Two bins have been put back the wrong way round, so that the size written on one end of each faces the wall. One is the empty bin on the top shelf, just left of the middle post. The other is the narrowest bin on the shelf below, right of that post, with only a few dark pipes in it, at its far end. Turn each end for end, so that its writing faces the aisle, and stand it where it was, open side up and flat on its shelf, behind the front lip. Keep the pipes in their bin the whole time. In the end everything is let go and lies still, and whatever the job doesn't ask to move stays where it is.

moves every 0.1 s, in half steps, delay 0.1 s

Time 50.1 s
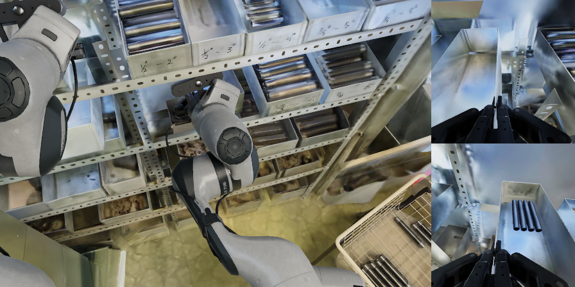C562 R483698396472558576592493539004e551681241 L421634375478562575597503525004e428671233

R506490485 L500500500500500500540
R518488463504496501496 L500504500498498500539
R527488439506494501496 L500520498494498499529
R544486408506490501496 L501520494492498499521
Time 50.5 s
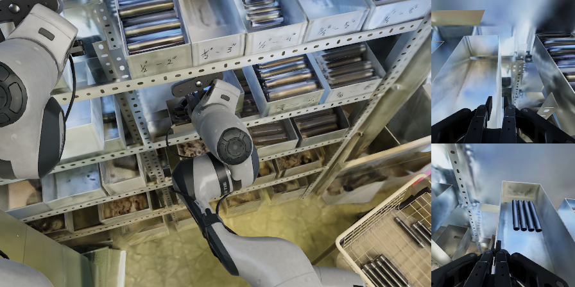C562 R484698395471558576592494540004e553683238 L421631375478559578597503525032e428671233

R559484385508488501496 L503516491490498500512
R574504369504482497496 L506498475490498500500
R583530359497478496496 L510484462490498500500
R591548356491472495496 L517470439488498498500
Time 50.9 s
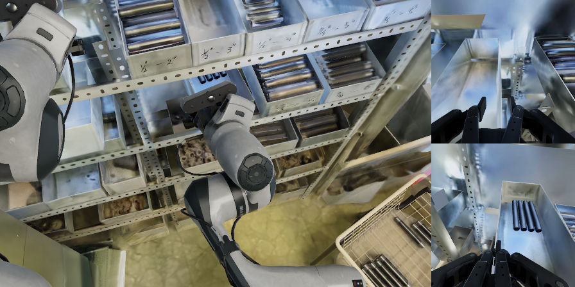C562 R491689380466551579590492543004e563690226 L421627373478557579597502525045e429671232

R595554355489466496496 L522464424486500498500
R601552358489456496496 L534470406478516501500
R605550360491446495496 L540482394472532502500
R611548369491434495496 L543510402466554505500
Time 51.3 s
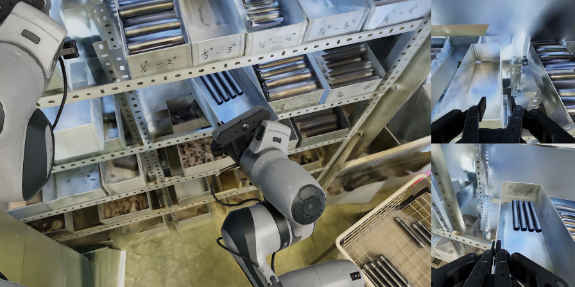C562 R508690362456552573583492555004e581704215 L425618360481558579598503521045e428671231

R612546375491426493496 L539532413462568506500
R608546388493418493496 L537550425460576506500
R599542397495414493496 L538560433461580508500
R589538409495412495496 L546562434461584508515
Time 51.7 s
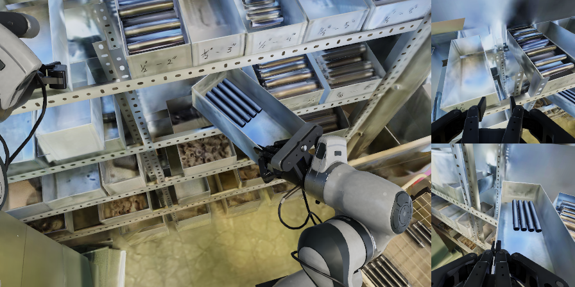C562 R533693346436554554559491580004e603719213 L429619345507568573598507483046e424671231

R578528415495408495496 L554560433463586508515
R571518424495406495496 L564558429467586507512
R566510431495406497496e607478602 L571556426471588507500
R559504440495404497496e602464618 L584556418474588504500
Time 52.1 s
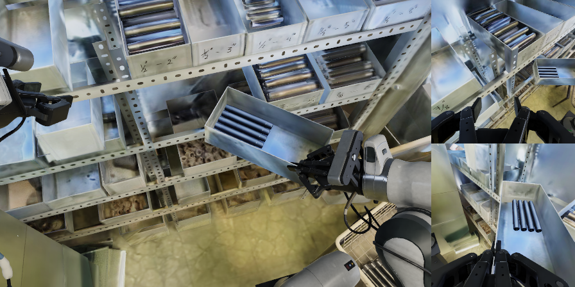C562 R550696338422556529529491595004e618725221 L436624335532576557584505446060e420670233

R554498447495404497496 L593554410480590503500
R547494454495404497496 L614554399487588496500
R542490459495402497496 L630556388493588491500
R529486463494408499496 L645570382496580486500
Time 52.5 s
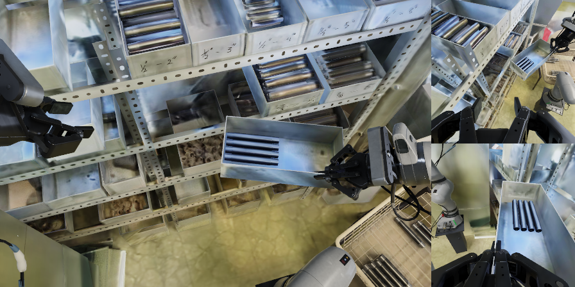C562 R563698334418558505499490600004e629724233 L450626325552575542560504420060e418671231

R521484464494416499496 L654584374499572484500
R505480467496430499496 L657606390501556482500
R494478464496442501496 L663628403501544484500
R482478462496456501496 L658656424500530488500
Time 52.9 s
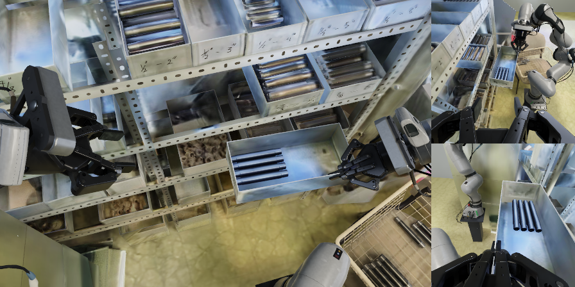C562 R570698335421559484474492596004e636722247 L471631312569567528535503406060e419674216

R474480462496464501496 L652672439498518490500
R469482460496468501496 L639682458497506492500
R467484461496470501496 L628684467495498495500
R465486461496470503496 L614678476495494497500
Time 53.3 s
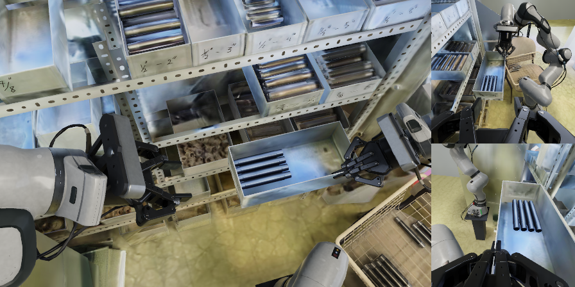C562 R571697335421559482471491595004e637721251 L492650308574562527532503405060e421680199

R463486461496470503496 L604670481496492499500
R463486461496470503496 L587648484496492501500
R463486461494470501496 L572628484496494501500
R463486461494470501496 L552598486496496503500
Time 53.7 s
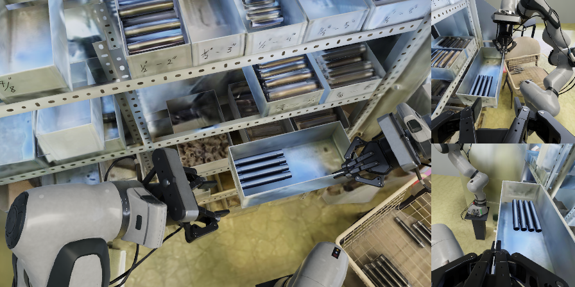C562 R571698334422559481470491595004e637720251 L506668308574560531537503407060e423687188

R464484463494472503496 L538576486494498503500
R466478467495476505496 L526552484494500503500
R471476468495478507496 L520538483494502503500
R472476466495478507496 L516530483493504505500
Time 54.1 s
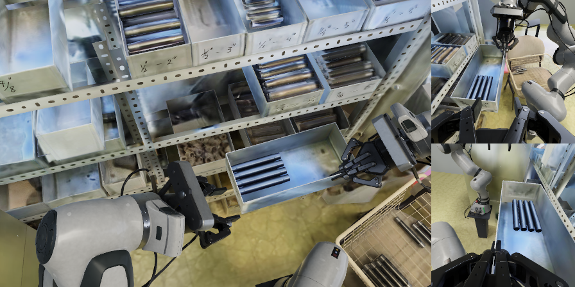C562 R570699334423561479467492594004e637719252 L509674308573559534540503408060e424690185

R472476466495480507496 L516528483493504505500
R472476466495480507496 L518528483493506505500
R470478466495478507496 L518528483493506505500
R470478466495478507496 L518528483493506505500
R470478466493478505496 L518528483493506505500
R470478466493480505496 L518528483493506505500
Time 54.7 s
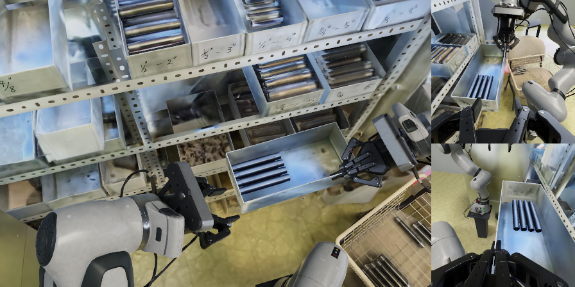C562 R570698334423561479467491594004e637719252 L509675308573559534540503408060e425690184

R470478466493480505496 L516524483493506505500
R470478466493480507496 L510518486494504503500
R470478466493480507496 L502508489
R470478466493480507496 L501504492
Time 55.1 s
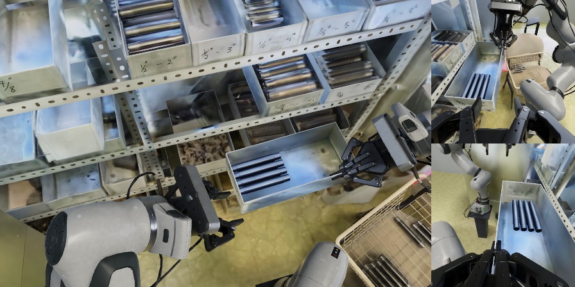C562 R570698334423561479467491594004e637719252 L511677307573560532539502408060e425690184

R470478466493480507496 L498504490
R470478466493480507496 L498504490
R473478468495480507496 L498504490
R478480475495484505496 L498504490
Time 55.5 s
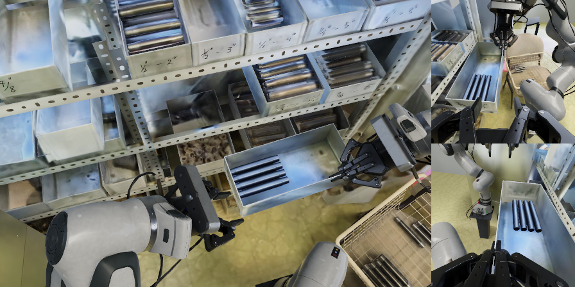C562 R568698332424560474463492593004e637719253 L511677307573560532539502408060e425690184

R485484484497490505496 L498502490
R492486489499494504496 L499502492
R496486490 L499500494
R498486490 L499500496
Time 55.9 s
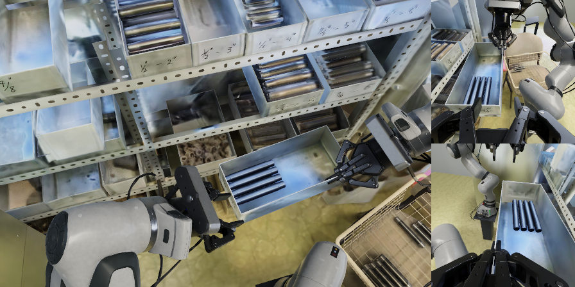C562 R567697331425559472460493591004e637718254 L511678306573561532539502408060e425690184

R498486490 L499500496
R496488490
R496490490
R497494494
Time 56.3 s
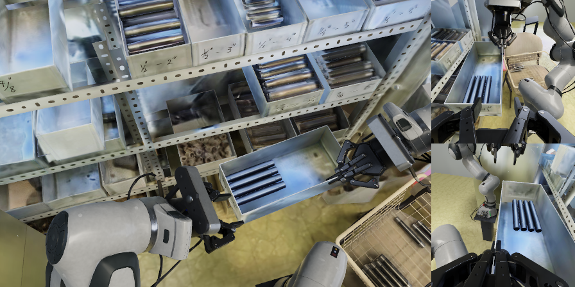C562 R567696330424558471459493591004e637718254 L511678306573561531538501408060e425690184

R497496496
R497498496
R498498498
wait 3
L506502501
L515508504
L536524509
L555542514
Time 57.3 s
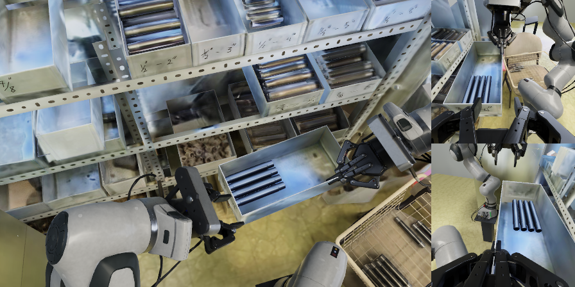C562 R566696330424558470459493591004e637718254 L512678305573561530538501407060e426690184

L567556526
L570562535
L563562539
L557558538
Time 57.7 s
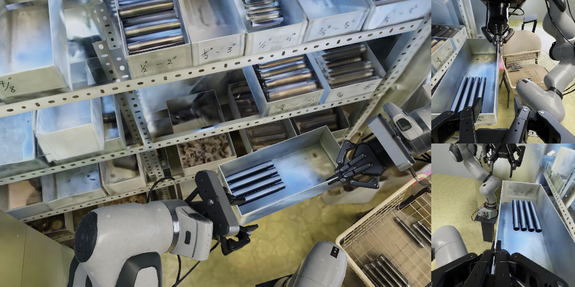C562 R566696330424558470459493591004e637718254 L522686307573562529537500407060e428690185

L546552533
L539548530
L532540525
L526534522
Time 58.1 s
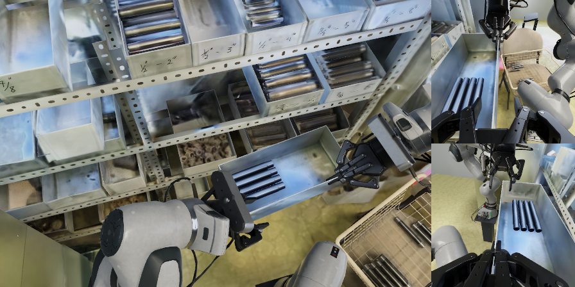C562 R566696330424558470459493591004e637718254 L527694310573562529537499407060e430688187

L519522517
L512514514
L510510513506500501460
L508508511506500501460
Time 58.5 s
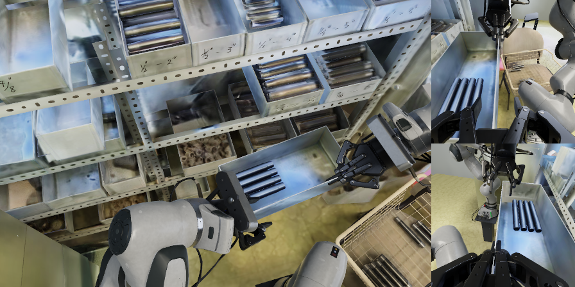C562 R566696330424558470458493591004e637718254 L529695311573562530538500407052e430688188

L507508509504500501460
L507506507502500500460
L507506505502500500462
L507506505502500500471
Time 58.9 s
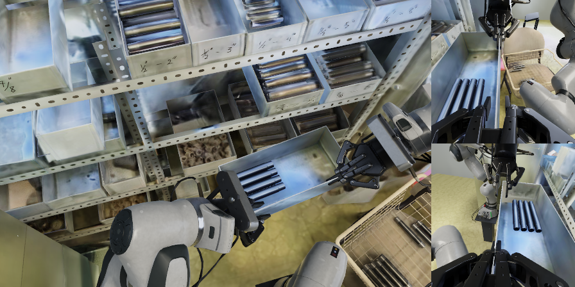C562 R566696330424558470458493591004e637718254 L529696311573562530537501407019e430688188

L507506503502500500480
L507504503502500500490
L506504501
L506504501
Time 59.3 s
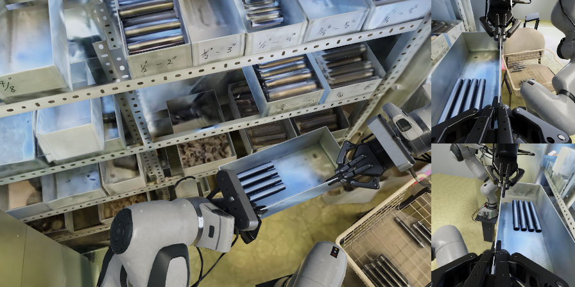C562 R567696329424558470458493590004e637718254 L529696312573562530538501407004e430688188

L506504501
L506504501
L506504501
L506504501
L506504501
L506504499
L506504499
L504504497
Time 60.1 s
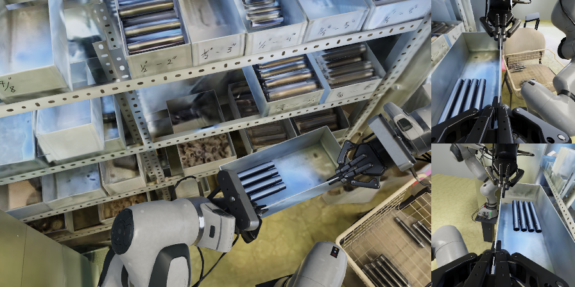C562 R567696330424557470458493591004e637718254 L529696312573561531538502407004e430687188

L504504497
L503502495
L503502495
L503502495
L503502495
L503502495
L503502495
L503502495
L503502495
L503502495
R498500498500502498540 L503502495
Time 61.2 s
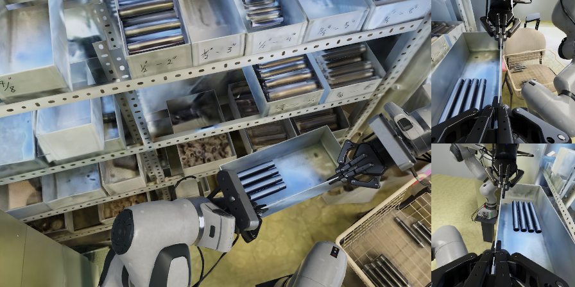C562 R567696330424557470459492591004e637718254 L529696313573561531538502407004e430687188

R498500498500502498540 L503502495
R499504496499500496539 L503500495
R511528490496498488530 L498472502
R521534491496496485521 L491444509509496494496
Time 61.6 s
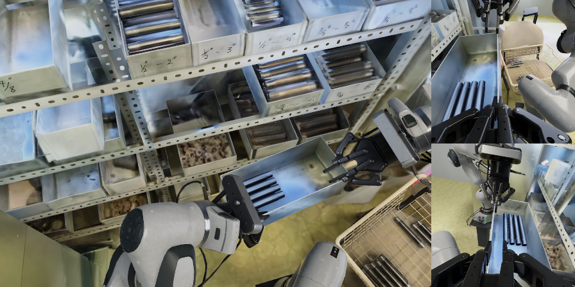C562 R564690331420553473461488591032e637717254 L531704310571565527536499407004e429687189

R527532492493496483513 L490440512509496494496
R540520494493496483500 L490442512509496494496
R552508496493496483500 L490444512509496494496
R568496493493494481500 L490446512509496494496
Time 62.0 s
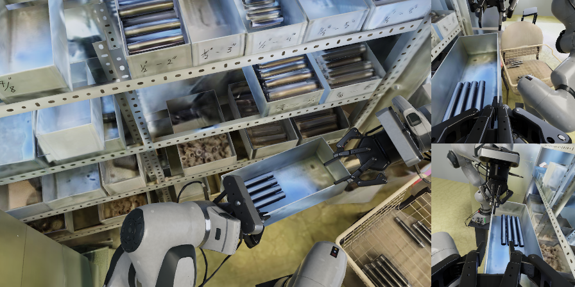C562 R566687332418552475463486592045e637717255 L531703310572564527536499407004e429687189

R579490489491494479500 L490446512509496494496
R591482484491494479500 L484446513509492494496
R600480480490494477500 L478444512511488494496
R608476477490494477500 L463440512515476494496
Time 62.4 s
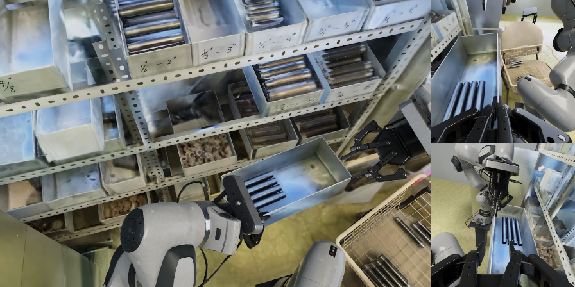C562 R575678331418551475462484591045e638715260 L531703310572564527536499407004e429688188

R610474477488494478500 L449436510517464493496
R602480480488496478500 L431436511521450493496
R593488483488496478500 L417440511523440494496
R573502488488496476500 L415446513526438496496
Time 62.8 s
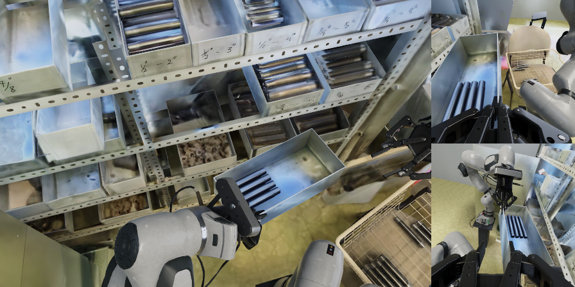C562 R588669328418551475462484591045e637712265 L526698310569562539549500413004e430693182

R557514491488496476500 L416450517526438496496
R540528496486498476500 L430456519524448498496
R530536495486498476500 L441458522522458499496
R523544494486498476500 L455460521518470499496
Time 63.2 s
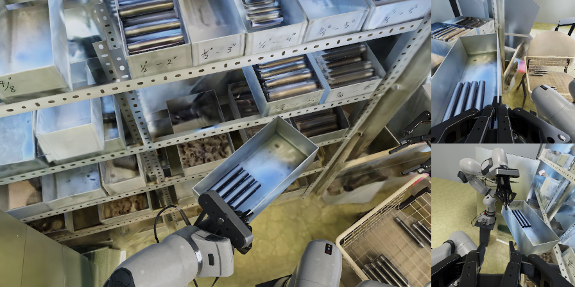C562 R592665328418552475461484591045e636710269 L519697310559559556567504425004e434703173

R523546492486498478500 L465460522516478497496
R523548492486498478500 L471460523516484497496
R523548492486496478500 L475460522514486500496
R523548490486496478500 L477460522514486500496
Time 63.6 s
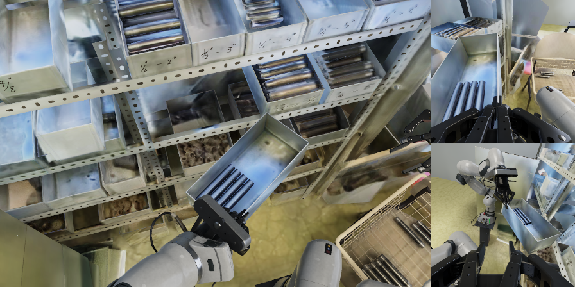C562 R592665328418552475462484591045e636709269 L517697310556558559570505428004e436707171

R523548490486496478500 L477460520514488500496
R521548493486498478500 L477460520514488500496
R521548493486498478500 L477460520514488500496
R521548493486498478500 L477460520514488500496
R521548493486498478500 L477460520514488500496
R521548493486498478500 L477460520514488500496
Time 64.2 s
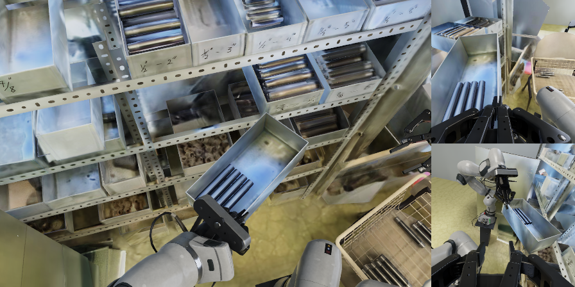C562 R592665328419552474461485591045e636709270 L517697311556558559570505429004e436707171

R519544493489498480500 L480462517514488500496
R517536493493498483500 L486470512510492498496
R513526494498498488500 L495482505506496499496
R509514494501500492500 L500490502
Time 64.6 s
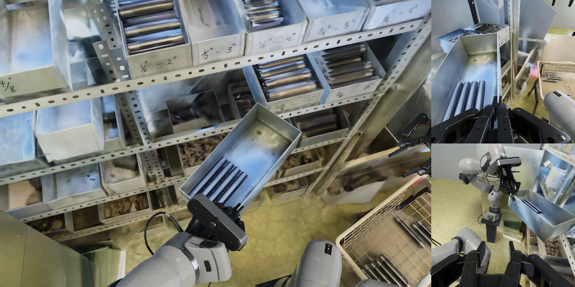C562 R594669328423556470459493591045e635708270 L514693313553554565573509433004e438709170

R507510495 L504494501
R507510495 L504494501
R505510495 L504494501
R505510495 L504494501
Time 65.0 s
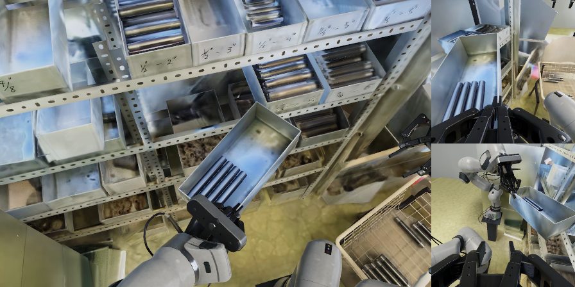C562 R594670328424557470460493591045e635707270 L514692313553554565573509433004e438709170

R505510495 L504494501
R505510495 L504494501
R505510495 L504494501
R505508495 L504496501
R503506495 L504496501
R501504496 L504496501
R502502498 L502498502
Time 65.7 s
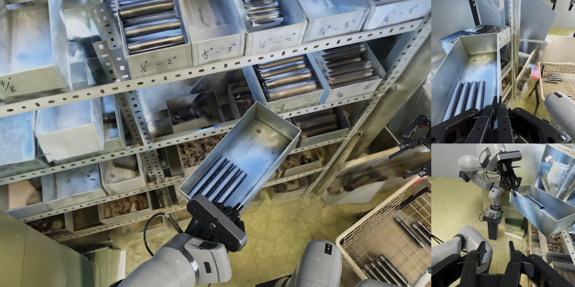C562 R595670327424558471460494591045e635707270 L514692312553554566574509433004e438709170

hold
hold
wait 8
L501500506498496500496
L499500508498490500496
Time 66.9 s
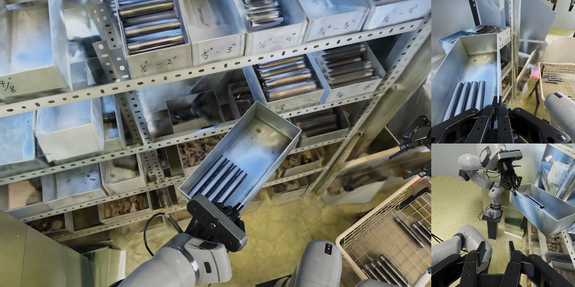C562 R595670327424559471459493591045e635707270 L514692313553554566574509433004e440710170

L493500521498476500496
L487502530500464500496
L480502550500450500496
L474502565502440502496
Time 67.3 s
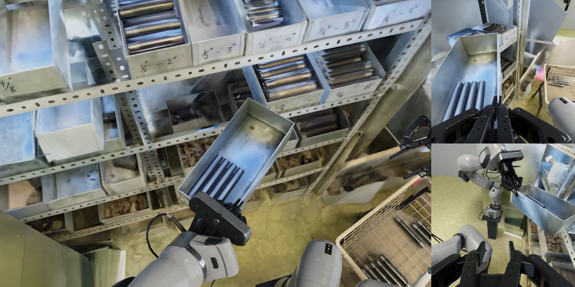C562 R595670327424558471459493591045e635707270 L514692317545555571582507443004e446711172

L468502590502432502496
L467502609502430502496
L466504633502434502496
L467506647503438504496
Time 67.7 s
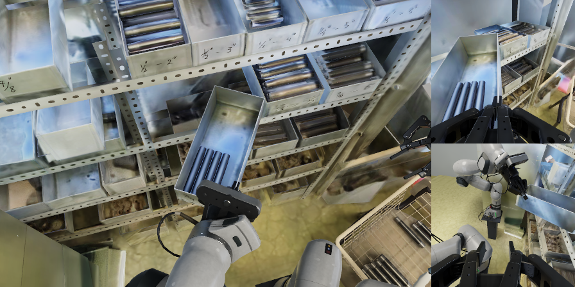C562 R595670327424558471459493591045e635707270 L512693331521555581596506472004e462714179

L470506653503444504496
L474504654501452504496
L477498651500460502496
L481494647500466502496
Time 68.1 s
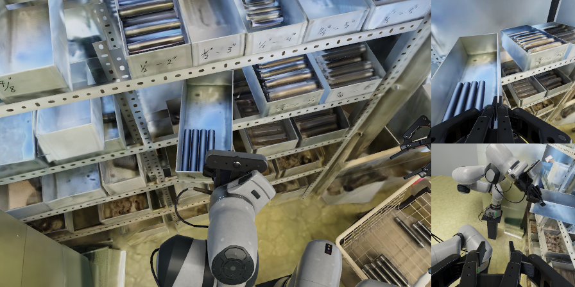C562 R595670327424558471459493591045e635707270 L510697354498554584600507497004e479715196

L479490639500472502496
L481488633500476502496
L481486622500480502496
L482484614500482502496
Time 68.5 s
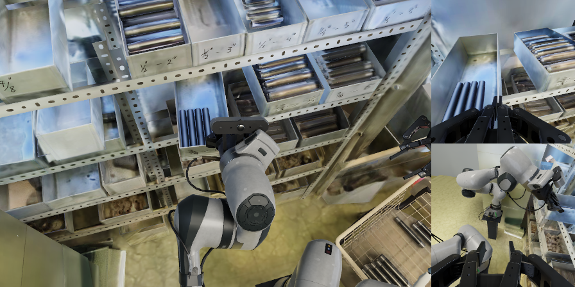C562 R595671327424558471459493591045e635707270 L508698375488555583599507510004e488713214

L482484606502484502496
L483482600502484502496
L482484592500486502496
L482484588501486504496
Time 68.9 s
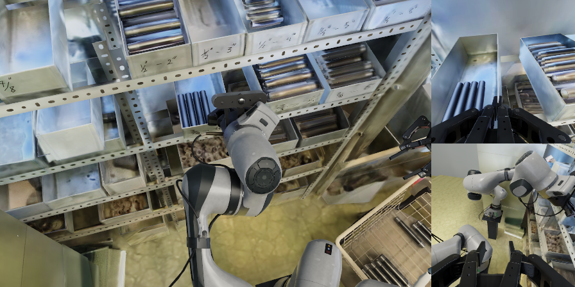C562 R595671327424558471459493591045e635707270 L508699390482554582598506517004e491712230

L482488580498486502496
L481490574498488502496
L482502551494488503496
L485514533490490502496
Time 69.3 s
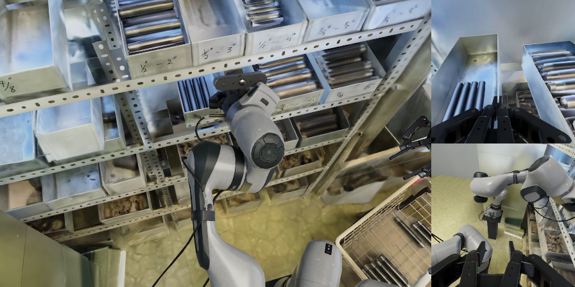C562 R595671327424558471459493591045e635707270 L508700404479553582598505521004e491712242

L487522506486492502496
L490526489486494500496
L489522480486494500496
L484518478488496500496
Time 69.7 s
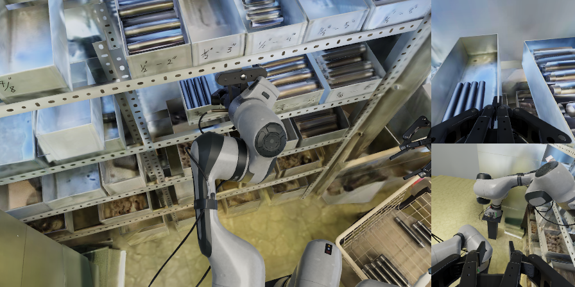C562 R595671327424558471459493591045e635707270 L509704405478556580597505522004e491713246

L481508481490496502496
L479506481490496502496
L479506481490496502496
L479506481490496502496
L479506481490496502496
L479506481490496502496
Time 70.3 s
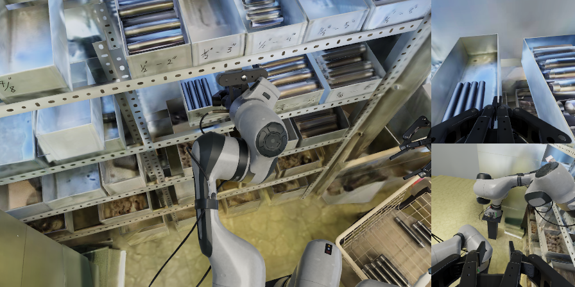C562 R595671327424558471459493591045e635707270 L509705405478557579597506523004e491712246

L481504483492496501496
L486502486494496501496
L491502491
L495500495
